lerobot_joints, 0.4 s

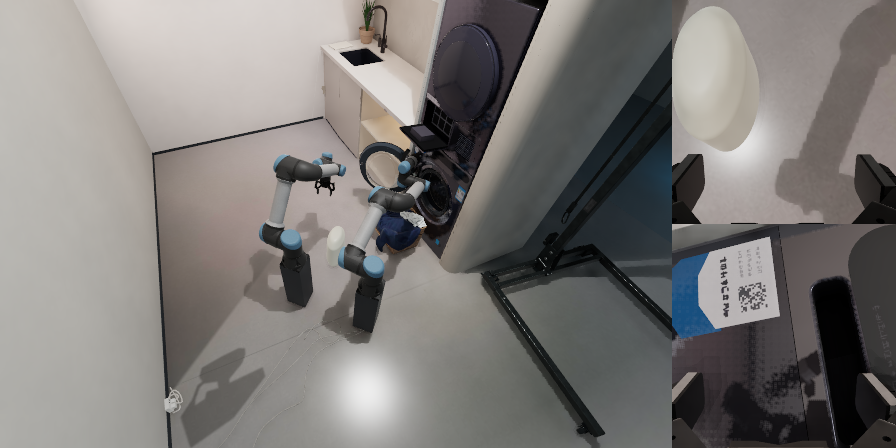R joints -188 -22 41 -190 -98 -76, 1026 -283 723, 96 -26 -14, 7 -24 97, 85. L joints 174 -55 87 -98 -96 166, 580 300 499, -40 -7 -91, -17 99 0, 85. Camera -968 -424 2073, 62 25 -74, 38 -93 0
{"right_j1.pos": -187.7, "right_j2.pos": -22.3, "right_j3.pos": 40.5, "right_j4.pos": -190.2, "right_j5.pos": -97.7, "right_j6.pos": -76.4, "right_grip.pos": 100, "left_j1.pos": 174.2, "left_j2.pos": -55.1, "left_j3.pos": 86.6, "left_j4.pos": -98.1, "left_j5.pos": -96.1, "left_j6.pos": 165.7, "left_grip.pos": 100}

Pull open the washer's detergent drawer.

{"right_j1.pos": -188.1, "right_j2.pos": -21.1, "right_j3.pos": 39.8, "right_j4.pos": -190.4, "right_j5.pos": -97.4, "right_j6.pos": -76.5, "right_grip.pos": 100, "left_j1.pos": 174.2, "left_j2.pos": -55.1, "left_j3.pos": 86.6, "left_j4.pos": -98.1, "left_j5.pos": -96.1, "left_j6.pos": 165.7, "left_grip.pos": 100}
